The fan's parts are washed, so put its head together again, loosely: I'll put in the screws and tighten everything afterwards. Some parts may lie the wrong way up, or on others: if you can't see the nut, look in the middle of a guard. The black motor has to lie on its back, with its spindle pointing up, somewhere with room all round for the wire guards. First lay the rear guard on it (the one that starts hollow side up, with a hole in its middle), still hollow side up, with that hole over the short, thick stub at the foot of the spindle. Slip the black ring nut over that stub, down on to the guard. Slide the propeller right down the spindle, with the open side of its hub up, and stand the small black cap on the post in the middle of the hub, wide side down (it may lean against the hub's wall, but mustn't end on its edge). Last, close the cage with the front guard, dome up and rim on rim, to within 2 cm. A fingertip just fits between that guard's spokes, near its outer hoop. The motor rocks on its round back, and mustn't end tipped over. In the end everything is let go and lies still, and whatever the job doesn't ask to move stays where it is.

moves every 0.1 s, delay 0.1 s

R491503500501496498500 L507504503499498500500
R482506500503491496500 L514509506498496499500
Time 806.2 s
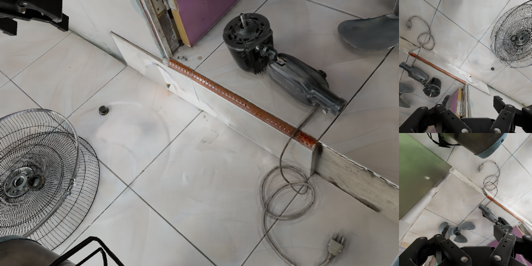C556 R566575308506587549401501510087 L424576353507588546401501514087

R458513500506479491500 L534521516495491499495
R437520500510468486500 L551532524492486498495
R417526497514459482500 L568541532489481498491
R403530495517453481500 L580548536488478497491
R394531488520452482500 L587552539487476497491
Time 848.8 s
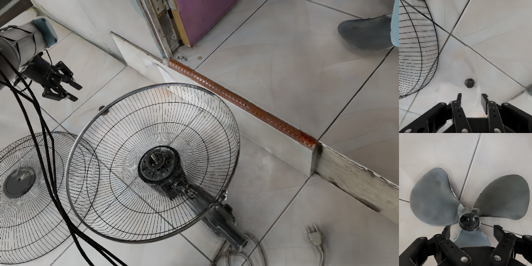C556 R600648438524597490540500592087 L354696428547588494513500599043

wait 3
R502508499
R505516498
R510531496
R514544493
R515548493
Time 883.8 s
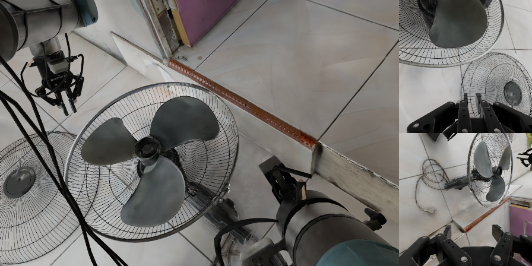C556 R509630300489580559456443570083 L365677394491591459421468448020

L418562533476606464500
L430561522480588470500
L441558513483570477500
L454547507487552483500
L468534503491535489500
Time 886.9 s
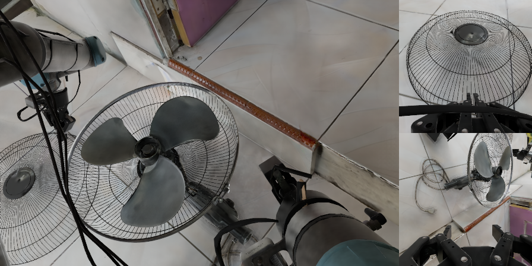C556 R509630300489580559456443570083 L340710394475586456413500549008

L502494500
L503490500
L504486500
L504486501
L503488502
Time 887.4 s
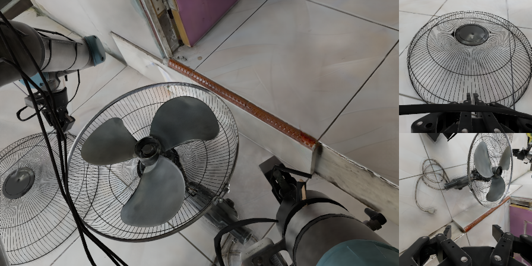C556 R509630300489580559456443570083 L340709394476586455413501549008

L502492502
L502495502
L501496502
L501497502
L501498501
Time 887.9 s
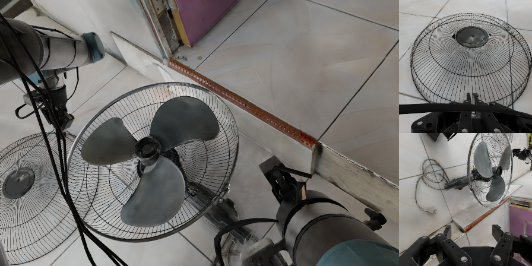C556 R509630300489580559456443570083 L340707394476586455413501549008

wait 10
L499501500
L499502500
L498503500
L498503500
L497504500499500500500
L497504500
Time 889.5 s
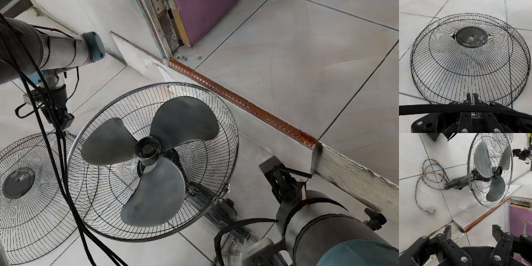C556 R509630300489580559456443570083 L340706394475586456413500549008

L497504500
L497505500
L498505500498500501500
L498504499
L499503499
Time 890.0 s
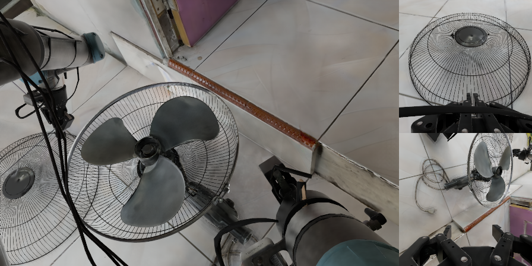C556 R509630300489580559456443570083 L340707394475586455413501549008

L499502499
L500503499
L500503499
L500504499
L499504499
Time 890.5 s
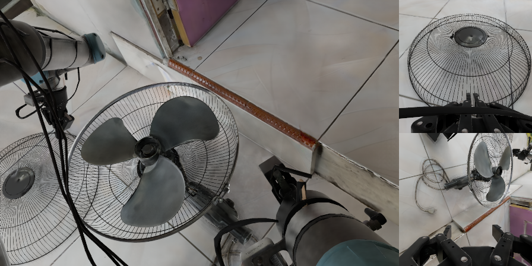C556 R509630300489580559456443570083 L339708394475585454413501549008

L499504499
L499504498
L499504498
L499505497
L499505497
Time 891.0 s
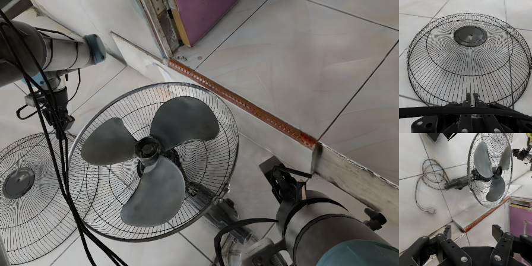C556 R509630300489580559456443570083 L339709394475585454413501549008

L498505497
L498505496
L500500500
hold
hold
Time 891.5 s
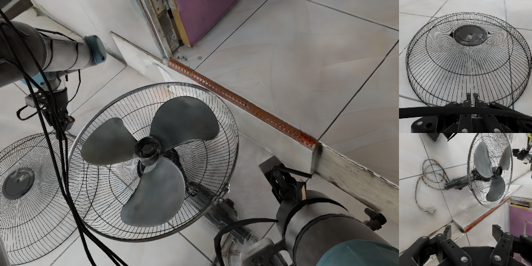C556 R509630300489580559456443570083 L339709394474585454413500549008

hold
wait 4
L501499501
L501497501
L502497501
L502498500
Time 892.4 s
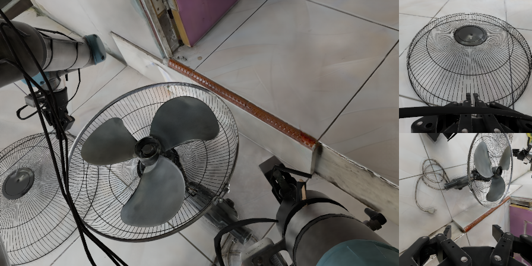C556 R509630300489580559456443570083 L339709394475585454413501549009

L502498500
L502498500
L501498500
L501498500
L500498501
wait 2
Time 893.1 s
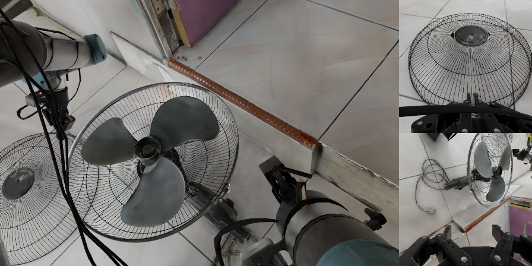C556 R509630300489580559456443570083 L340709394475585453413501549009

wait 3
L499500499
L498500499
L498500498
L498501498
L498502497
L498502497
L498503497
L498503497
L498503497
L499504497
